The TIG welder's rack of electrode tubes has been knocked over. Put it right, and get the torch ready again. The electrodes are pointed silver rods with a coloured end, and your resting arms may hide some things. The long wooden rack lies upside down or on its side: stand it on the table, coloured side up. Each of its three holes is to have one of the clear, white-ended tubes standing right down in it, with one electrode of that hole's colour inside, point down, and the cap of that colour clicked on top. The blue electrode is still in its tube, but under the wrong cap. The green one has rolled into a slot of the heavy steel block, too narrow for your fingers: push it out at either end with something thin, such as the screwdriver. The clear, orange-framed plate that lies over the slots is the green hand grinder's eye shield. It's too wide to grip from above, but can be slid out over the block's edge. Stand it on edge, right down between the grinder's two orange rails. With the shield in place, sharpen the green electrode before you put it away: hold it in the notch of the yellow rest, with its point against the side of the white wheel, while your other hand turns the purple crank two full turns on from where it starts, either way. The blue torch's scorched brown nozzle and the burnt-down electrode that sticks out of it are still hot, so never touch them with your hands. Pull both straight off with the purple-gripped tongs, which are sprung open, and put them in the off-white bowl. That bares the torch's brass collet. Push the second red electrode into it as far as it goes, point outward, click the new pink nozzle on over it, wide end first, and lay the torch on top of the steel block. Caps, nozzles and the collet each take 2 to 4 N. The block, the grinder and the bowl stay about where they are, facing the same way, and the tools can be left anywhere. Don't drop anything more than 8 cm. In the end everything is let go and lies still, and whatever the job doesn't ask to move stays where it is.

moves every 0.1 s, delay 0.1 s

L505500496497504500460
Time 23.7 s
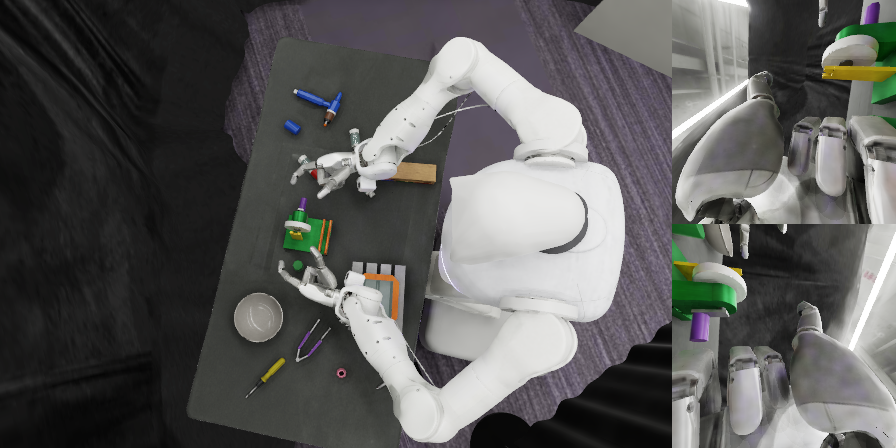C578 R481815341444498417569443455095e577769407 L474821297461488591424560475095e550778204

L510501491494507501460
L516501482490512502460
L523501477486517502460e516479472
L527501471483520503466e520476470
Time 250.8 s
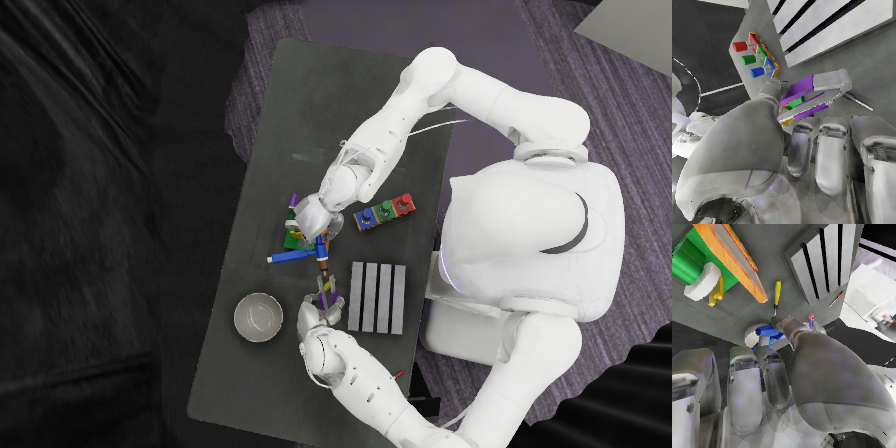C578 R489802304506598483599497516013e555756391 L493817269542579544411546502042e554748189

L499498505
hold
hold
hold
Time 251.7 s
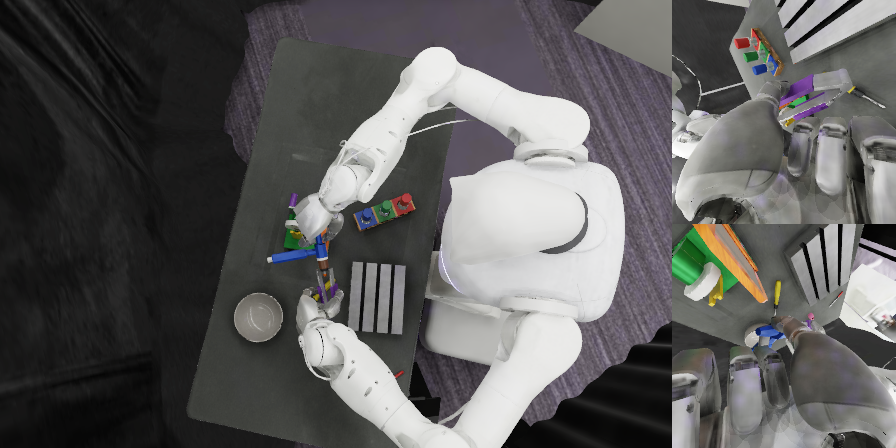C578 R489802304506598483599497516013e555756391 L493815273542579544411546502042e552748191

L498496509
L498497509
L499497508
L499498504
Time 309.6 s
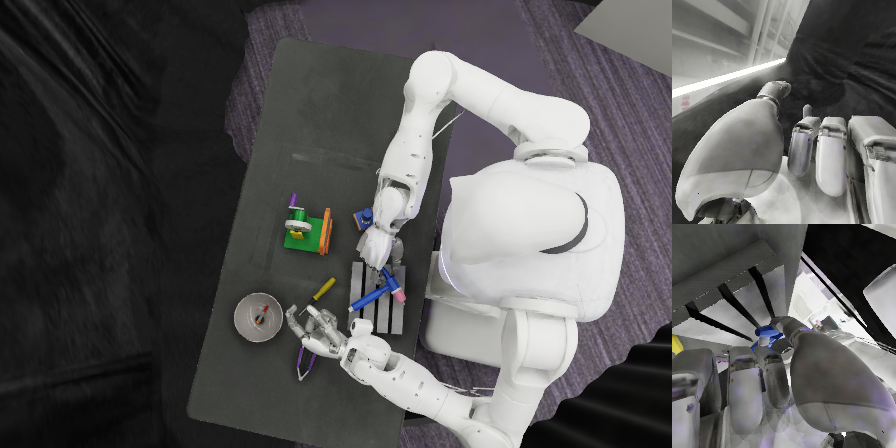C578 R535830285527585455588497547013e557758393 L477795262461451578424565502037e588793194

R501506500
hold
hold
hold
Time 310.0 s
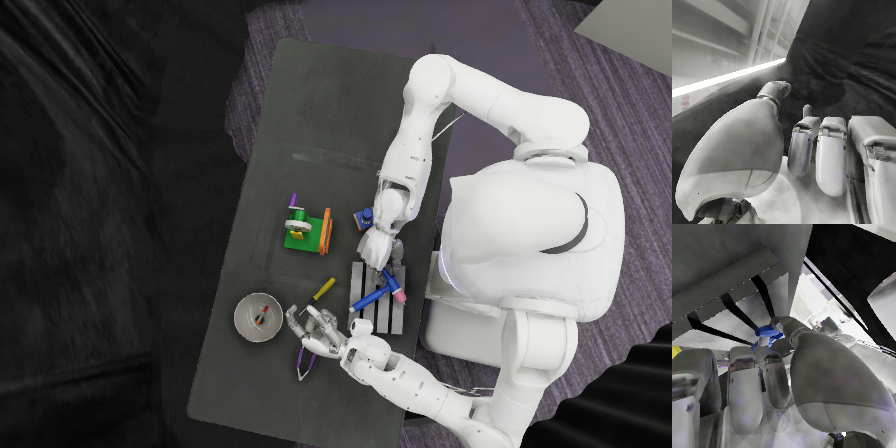C578 R536832284527585455588497548013e557760392 L477795262461451578424565502037e588793194

R500506499
R499513499501500501491
R500513499
R500511500
R501506500
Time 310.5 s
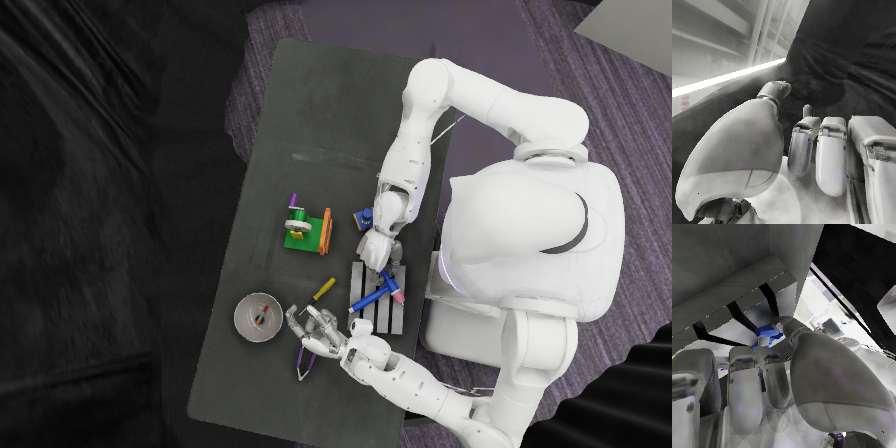C578 R535837284526586456588498548013e557762391 L477795262461451578424565502037e588793194

R501502500
hold
R501502501
R501501501
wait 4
R501501500500500500523
R501501500500500501523
R500501500500500501514
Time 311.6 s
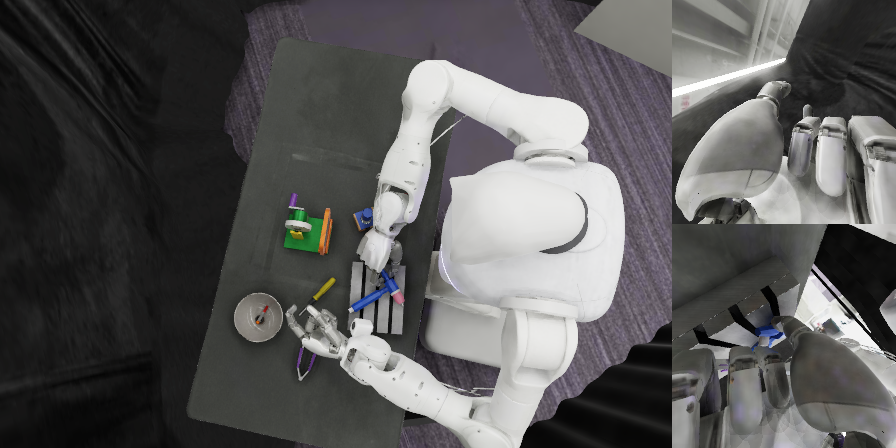C578 R536838284526586456588498548021e557763391 L477795262461451578424565502037e588793194

hold
hold
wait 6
R499493502
R498486504
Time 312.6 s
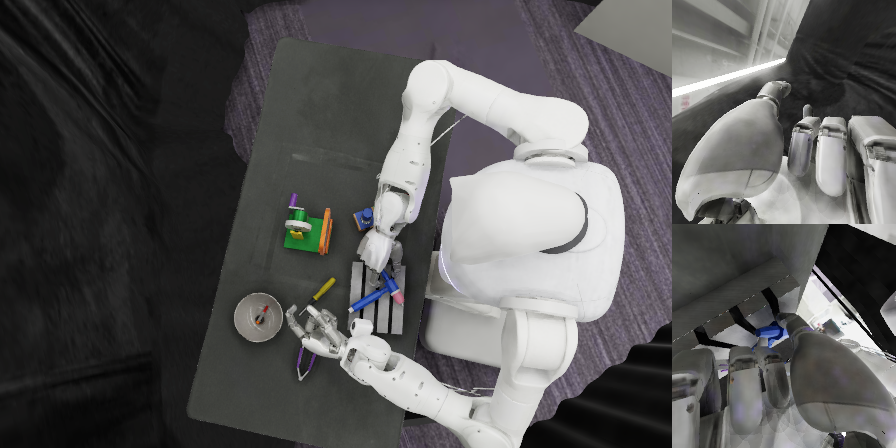C578 R536837284525586456588498548029e557762391 L477795262461451578424565502037e588793194

R496477508
R496470512
R497472519
R499475524
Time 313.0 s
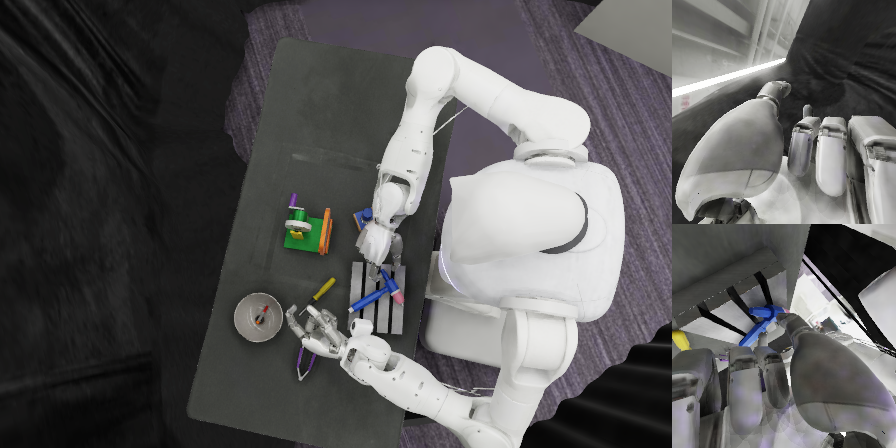C578 R534827289526586456588498548029e559756396 L477795262461451578424565502037e588793194

R499476527
R500476528
R500480524e521492519
R500484519e518495515
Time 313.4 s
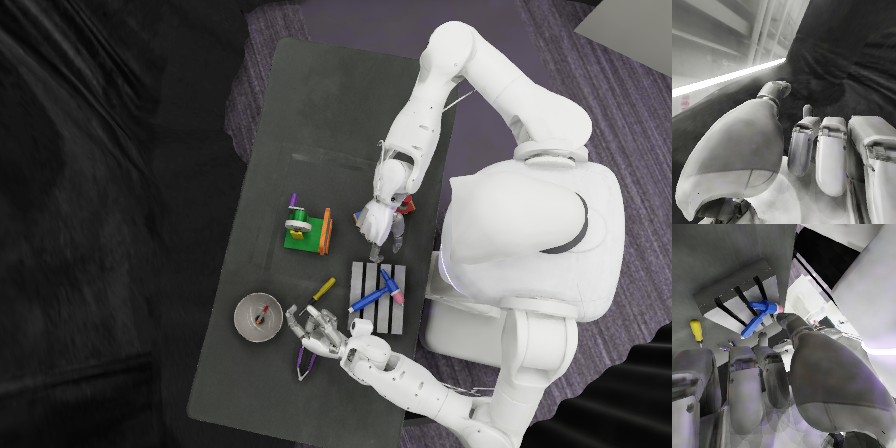C578 R534816300525586456588498548029e567749405 L477795262461451578424565502037e588793194

R501489514
R500492509
R500497504
hold
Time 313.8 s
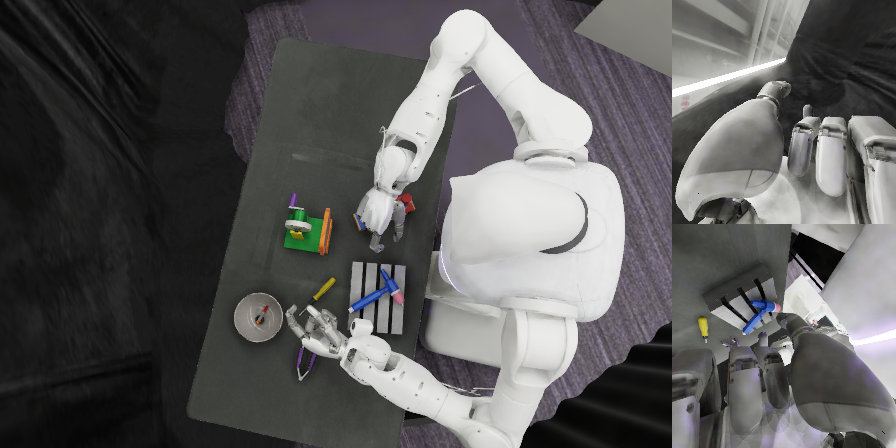C578 R534812305525586456588498548029e572747410 L477795262461451578424565502037e588793194

hold
hold
hold
hold
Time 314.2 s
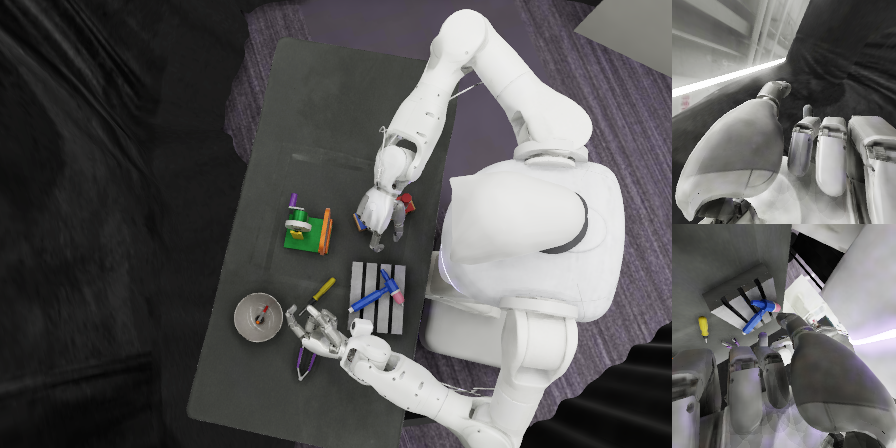C578 R534812305525586456588499548029e572747410 L477795262461451578424565502037e588793194

hold
hold
hold
hold
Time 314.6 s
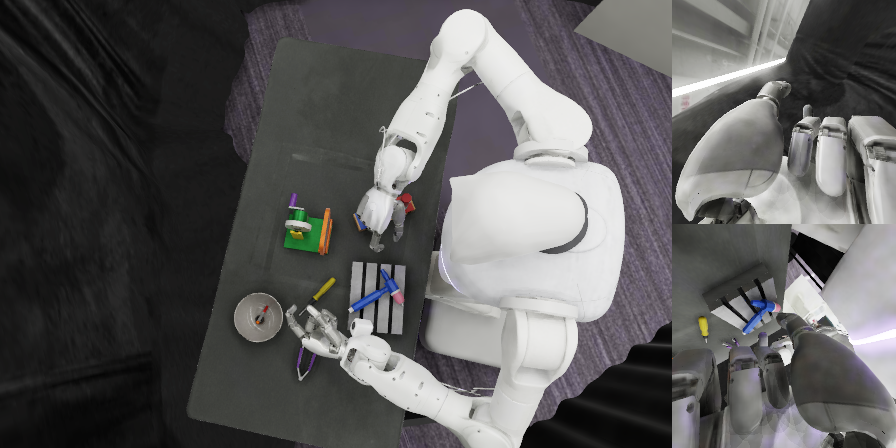C578 R534812305525586456588498548029e572747410 L477795262461451578424565502037e588793194

hold
hold
hold
hold
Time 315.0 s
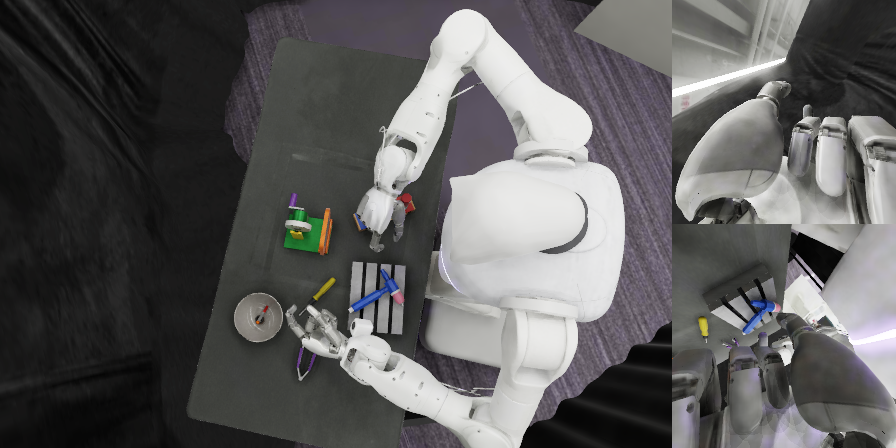C578 R534812305525586456588498548029e572747410 L477795262461451578424565502037e588793194

done
